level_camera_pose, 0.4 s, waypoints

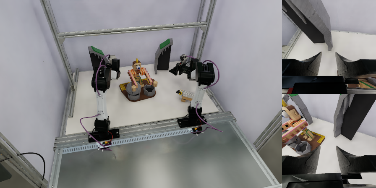R 251 832 1169, -76 8 64, 65 10 76, 55. L -255 865 1195, -39 31 87, 92 8 38, 49. Camera 999, 0 69 73, 100 0 0
R563708542424508564565510576055 L436716549461531587592508538049

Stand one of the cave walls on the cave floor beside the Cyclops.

R567709541428508569569500572056 L435712553456525587590509543048
